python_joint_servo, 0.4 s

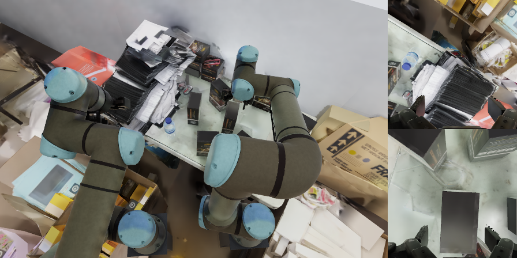R joints 75 -85 107 -112 -90 1, 516 -211 181, 0 0 -100, 26 96 0, 80. L joints 74 -126 113 -103 -82 -14, 370 279 409, 46 2 -89, -1 100 2, 87. Camera -103 23 1041, 50 -3 -86, -6 -100 0
right.servo_j([1.310, -1.488, 1.861, -1.953, -1.578, 0.020])
right.gripper.move(0.080)
left.servo_j([1.283, -2.205, 1.968, -1.794, -1.431, -0.245])
left.gripper.move(0.087)

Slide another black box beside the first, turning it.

right.servo_j([1.321, -1.501, 1.880, -1.960, -1.578, 0.075])
